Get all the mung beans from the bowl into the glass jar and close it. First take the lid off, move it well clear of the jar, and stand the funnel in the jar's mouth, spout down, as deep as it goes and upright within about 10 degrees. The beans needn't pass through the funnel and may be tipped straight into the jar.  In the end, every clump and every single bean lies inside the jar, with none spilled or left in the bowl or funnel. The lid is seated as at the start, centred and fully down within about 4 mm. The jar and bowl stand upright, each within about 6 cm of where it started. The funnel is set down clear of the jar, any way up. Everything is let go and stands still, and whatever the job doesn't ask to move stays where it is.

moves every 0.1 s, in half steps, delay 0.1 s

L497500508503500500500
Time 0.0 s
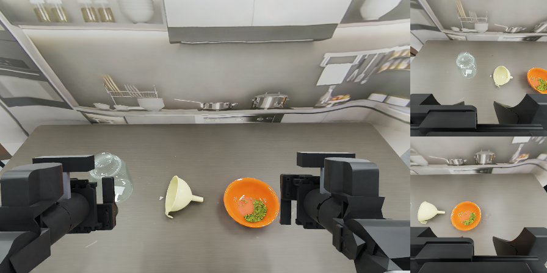C544 R553625316503570572600500496075 L437624313500566575600498501074

L491502517504498502500
L480506538508496500500
L470516553510494502500
L459530565507492502500
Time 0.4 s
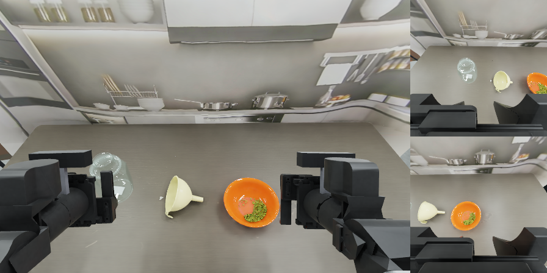C544 R553625316503570572600500496074 L435620318499559581600498502074

L459544568504492502500
L467548553501496501500
L467548550500496503500
L467550547500496503500
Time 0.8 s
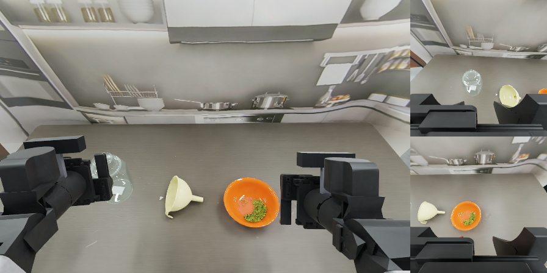C544 R553625316503570572600500496074 L429619331494549587600498508074

L469556546497496503500
L478556526493498501500
L481552521493498501500
L481546523496498501500
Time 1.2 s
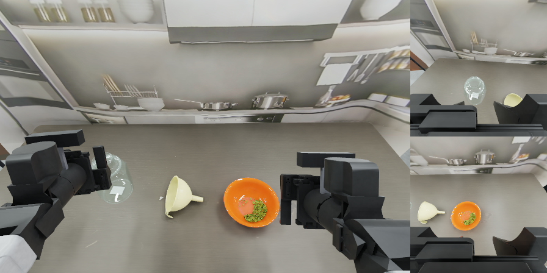C544 R553625316503570572600500496074 L426620338491545589599498510074

L481550523494498503500
L481552518491498503500
L483550514491498503500
L484544512493498501500
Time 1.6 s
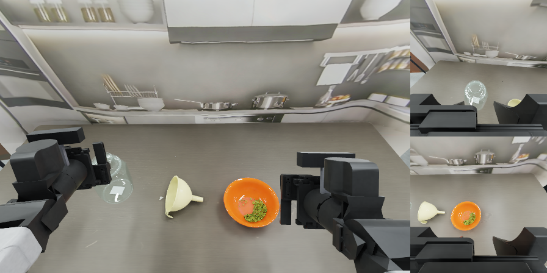C544 R553625316503570572600500496074 L424621343490541591599498511074

L484544512491498503500
L484544512491498503500
L483542514493498501500
L484536509493498501500
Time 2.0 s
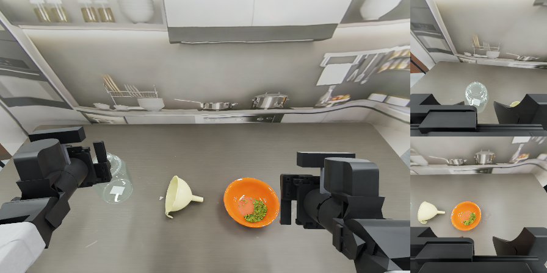C544 R553625316503570572600500496074 L423622345489540591599498512074

L487536504491498503500
L490534501491500503500
L490532501493500501500
L491532503493500501500
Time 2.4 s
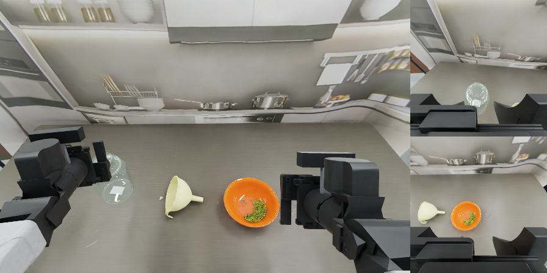C544 R553625316503570572600500496074 L422623346489540591599498513074

L492534500491500503500
L494532500491500503500
L496524498493500501500
L497516497
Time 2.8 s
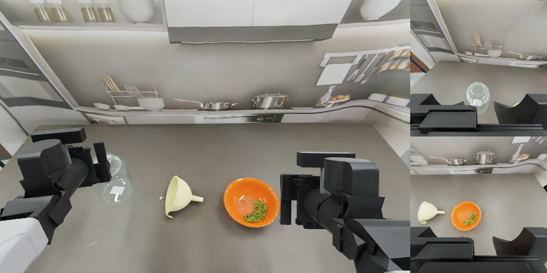C544 R553625316503570572600500496074 L421625347489541591599499513074

L499512496
L500510494
L500510494
L502510496
L502510496
L502508496
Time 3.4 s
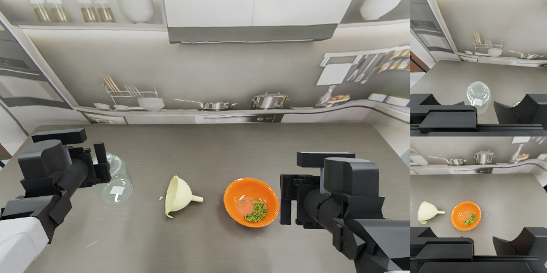C544 R553625316503570572600500496074 L421626347488542590599500513074

L500506497
hold
hold
hold
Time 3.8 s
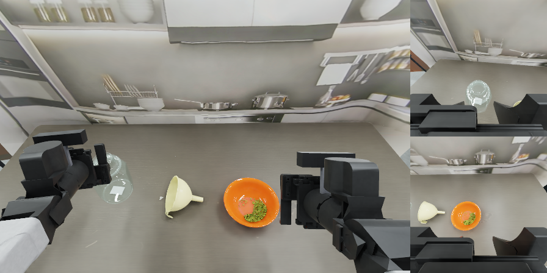C544 R553625316503570572600500496074 L421627346488543590599500513074

L500504506
L498506510
L495518527
L491522541
L490526553
L488514558
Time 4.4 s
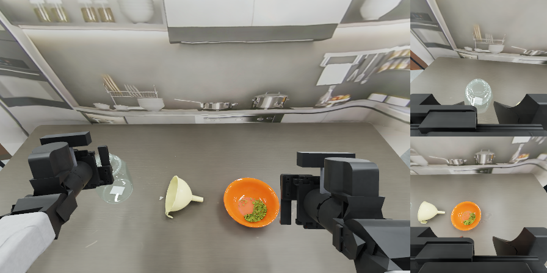C544 R553625316503570572600500496074 L420633349488546588599500513074

L490492553510500502500
L490474553513500502500
L491464552515500502500
L491464549515500502500
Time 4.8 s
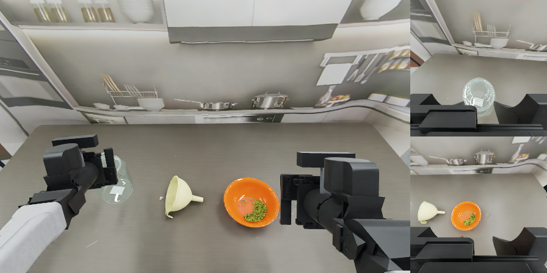C544 R553625316503570572600500496074 L419640354488548587599500513074

L493468542513500502500
L493468539510500502500
L494472538510500502500
L493474537510500502500
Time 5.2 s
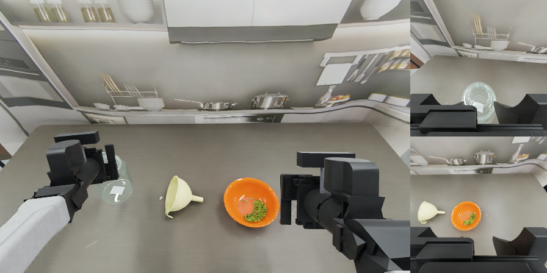C544 R553625316503570572600500496074 L418641358488546588599500513074

L493476534510500502500
L495478532508500500500
L495478530507500502500
L495478527507500502500
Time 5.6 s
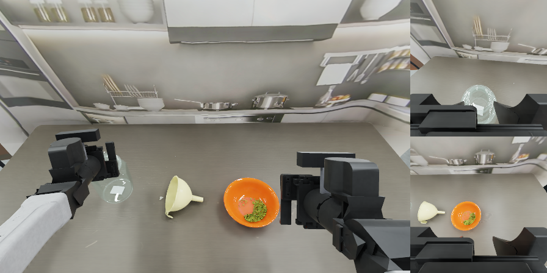C544 R553625316503570572600500496074 L418641361488545588599500513074

L496478523507500502500
L496478520507500502500
L496480520507500502500
L496480520507500502500
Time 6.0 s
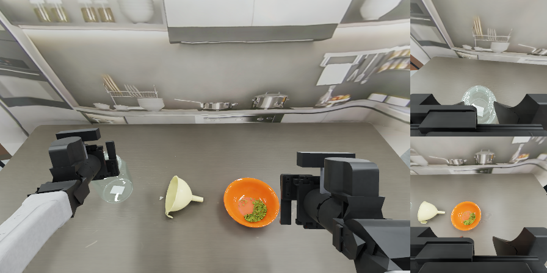C544 R553625316503570572600500496074 L418641361488545588599500513074

L497480517506500500500
L497480511
L498482507
L500488503
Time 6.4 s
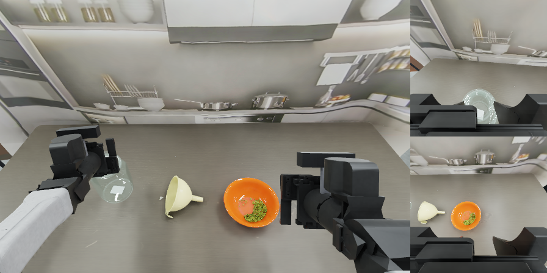C544 R553625316503570572600500496074 L417639364488544589599500513074

L500494500
L500494500
L500496500
L500494500
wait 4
L501498499500500500460
L501498499500500500460
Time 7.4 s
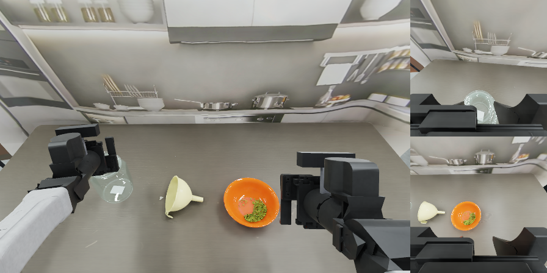C544 R553625316503570572600500496074 L417638364488543589599500513074

L501498499500500500460
L501498499500500500460
L501498499500500500460
L501498499500500500460
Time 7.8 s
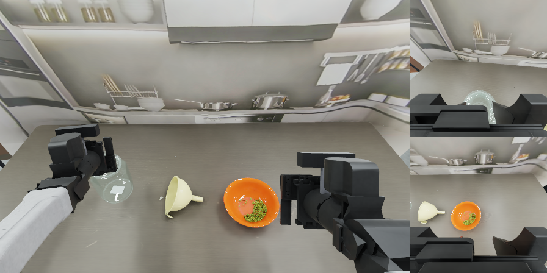C544 R553625316503570572600500496074 L417638364488543589599500513060

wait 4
L501492499503500500490
L501488499
L502474496506500500490
L503458494510500502490
L503436492515500502490
L503414489520500504490
L497406473521498502490
L489410461520496504490
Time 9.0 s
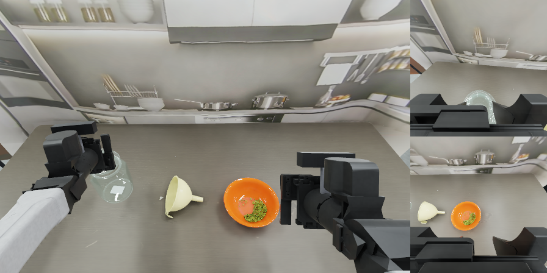C544 R553625316503570572600500496074 L417634363488541591599500513060

L474442440513490502490
L460484422504486502490
L461514429497486500490
L459536432494484500490
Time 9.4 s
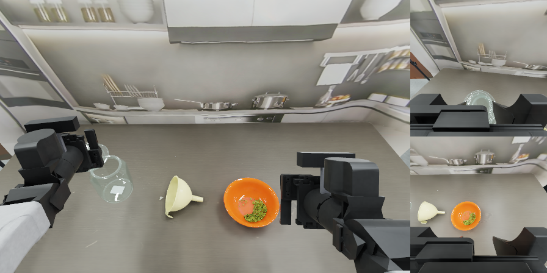C544 R553625316503570572600500496074 L415620356485531594599500516060

L459542432494484500490
L455546425494482500490
L467528446497486500490
L469530449499486501490
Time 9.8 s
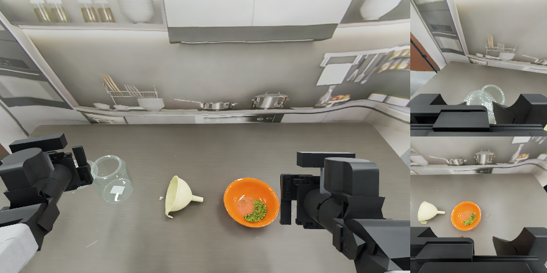C544 R553625316503570572600500496074 L407627345477536590597500524060

L469540447499488501490
L461558432497484500490
L469548449497488500490
L475552452496490501490
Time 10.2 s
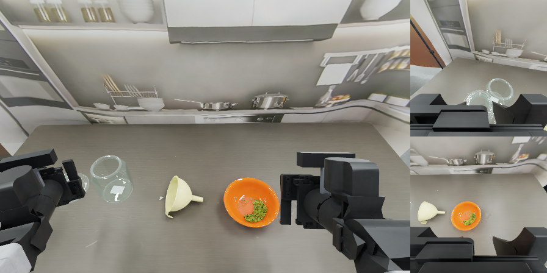C544 R553625316503570572600500496074 L402633337471537588595501531060

L475554452499490501490
L470566441496488501490
L478556453496490501490
L480558455496492501490
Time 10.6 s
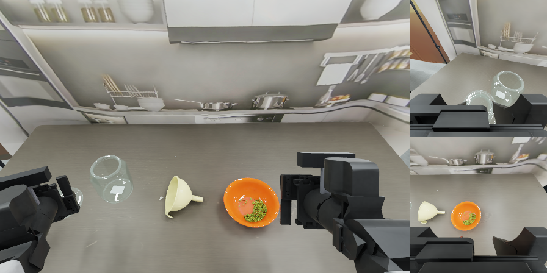C544 R553625316503570572600500496074 L398640331467538586594501535060

L478560455499492501490
L471574445496490501490
L482562454493494501490
L487568457493496501490
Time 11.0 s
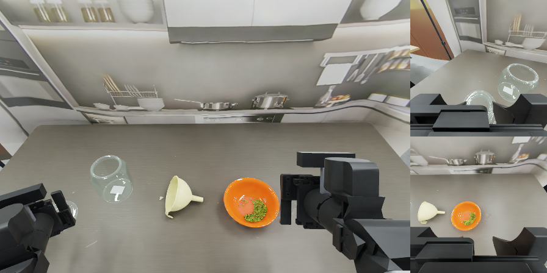C544 R553625316503570572600500496074 L393649324461539584591501542060

L487570463496496501490
L486582458493494498490
L494592462487498495490
L501582469487500495490
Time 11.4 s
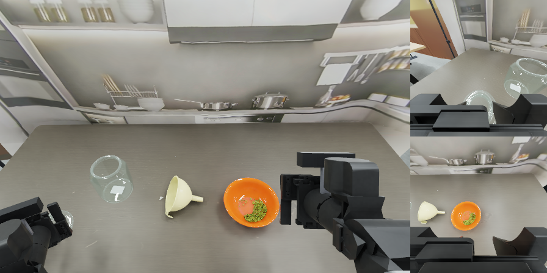C544 R553625316503570572600500496074 L389656320457537582589502546060

L505568476492502497490
L506556480493502498490
L508554482493502498490
L509552483492502497490
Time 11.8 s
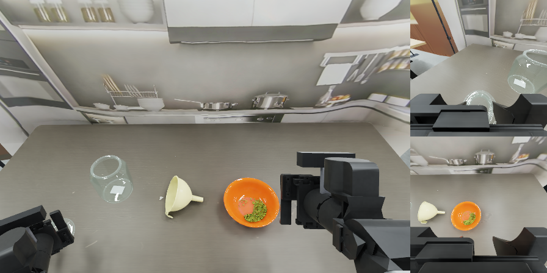C544 R553625316503570572600500496074 L388662318456539581589502546060

L509550483492502497490
L509548483493502498490
L509542483493502498490
L509542481493502498490
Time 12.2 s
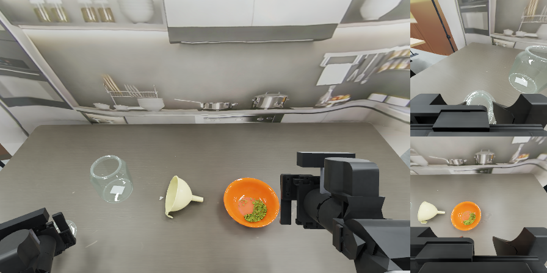C544 R553625316503570572600500496074 L388665319457539581589502546060

L509540481493502498490
L511538482493502498490
L511536482493502498490
L509532483494502497490
